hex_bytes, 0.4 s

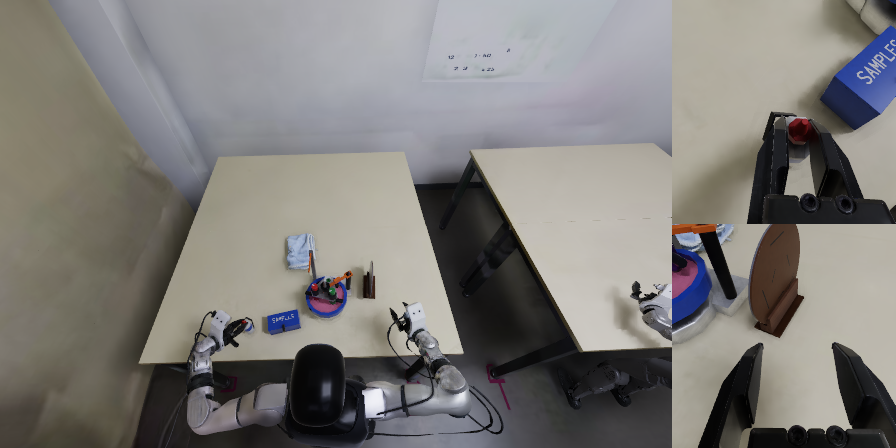R 205 938 352, -35 36 86, 93 1 37, 48. L -352 988 320, 49 54 68, 82 -2 -57, 16. Camera 1072, -1 79 62, 100 2 0

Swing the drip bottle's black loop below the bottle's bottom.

8008008008008008006517FD7FB7FF800800800FFF
